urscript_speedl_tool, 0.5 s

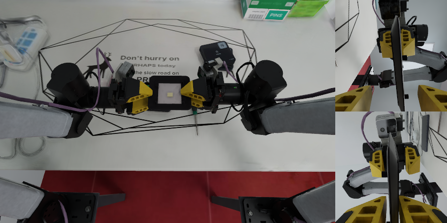R 44 390 228, -100 0 1, 0 100 -8, 12. L -51 396 219, 100 2 1, 2 -100 1, 47. Camera 555, 0 91 41, 100 0 0

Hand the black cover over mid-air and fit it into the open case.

speedl(in_tool([0.017, -0.006, -0.013, -0.03, 0.08, 0.02]), a=5) # right
rq_move(255) # right
speedl(in_tool([0.018, -0.009, -0.117, 0.08, 0.54, 0.00]), a=5) # left
rq_move(119) # left
